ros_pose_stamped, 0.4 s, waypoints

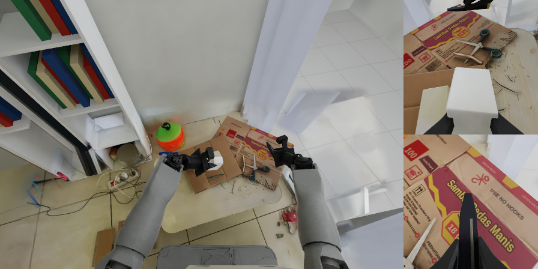R 592 -293 91, 67 24 -70, 35 -94 1, 20. L 501 10 165, 22 -81 -55, -97 -24 -4, 24. Base. Camera 161 60 990, 51 1 -86, 0 -100 0
right_pose: {position: {x: 0.5920, y: -0.2933, z: 0.0906}, orientation: {x: -0.908, y: -0.163, z: -0.381, w: 0.064}}
right_gripper: {position: 0.0197}
left_pose: {position: {x: 0.5008, y: 0.0100, z: 0.1654}, orientation: {x: 0.688, y: -0.548, z: 0.384, w: 0.280}}
left_gripper: {position: 0.0236}
base: {forward: 0.0000, left: 0.0000, turn_left: 0.000}

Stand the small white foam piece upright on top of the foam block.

right_pose: {position: {x: 0.5921, y: -0.2934, z: 0.0907}, orientation: {x: -0.908, y: -0.163, z: -0.381, w: 0.064}}
right_gripper: {position: 0.0090}
left_pose: {position: {x: 0.5383, y: 0.0427, z: 0.1560}, orientation: {x: 0.660, y: -0.435, z: 0.513, w: 0.336}}
left_gripper: {position: 0.0241}
base: {forward: -0.0001, left: 0.0000, turn_left: 0.000}
